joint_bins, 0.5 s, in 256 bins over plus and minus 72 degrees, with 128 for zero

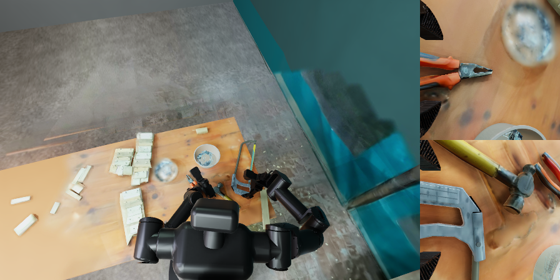R joints -27 -50 49 -94 -7 28 51, 419 -197 36, 10 49 -87, 98 -20 0, 105. L joints -8 6 -34 -97 67 18 87, 416 103 45, 39 31 -87, 61 -79 -1, 85. Camera -129 28 1473, 53 0 -85, 3 -100 2

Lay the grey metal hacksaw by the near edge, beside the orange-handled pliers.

128 132 130 135 130 124 127 245 143 147 159 89 146 166 129 207
